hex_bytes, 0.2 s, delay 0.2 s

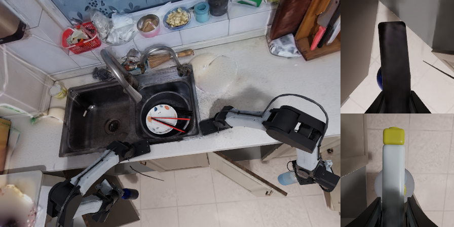R 395 1052 102, 29 96 0, 10 -3 -99, 25. L -551 1135 31, -23 94 24, 68 -2 73, 23. Camera 928, -19 90 39, 98 21 0

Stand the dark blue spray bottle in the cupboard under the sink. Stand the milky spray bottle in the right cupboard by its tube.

75D7F39367F27F0823FFF7C782095D7DE7E38A0FFF
